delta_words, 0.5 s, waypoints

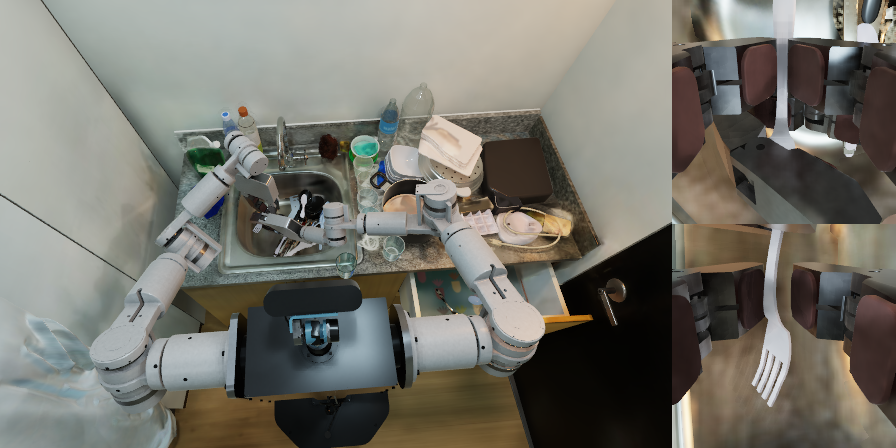R -331 1271 676, -74 52 43, 54 84 -7, 27. L -281 1248 703, 2 100 4, 91 0 -42, 14. Camera 1571, 0 89 46, 100 0 0

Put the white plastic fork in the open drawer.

R up 1 tipaway 0 close 4 L right 0 close 1
